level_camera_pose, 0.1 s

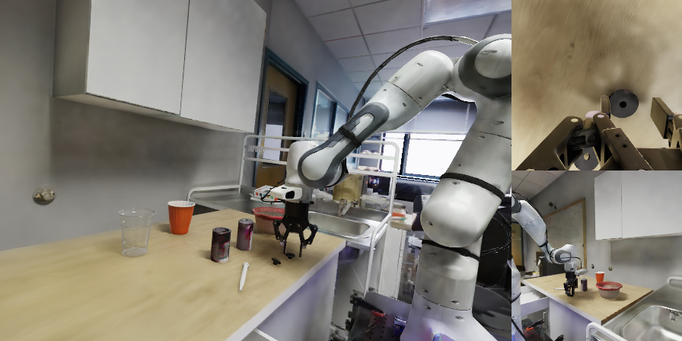R 144 290 762, 1 100 -2, 97 -1 -22, 46. Camera 464, 1 6 100, 100 -9 0
R536572441501600498597499478046

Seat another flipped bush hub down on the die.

R535574441500600500597500477046
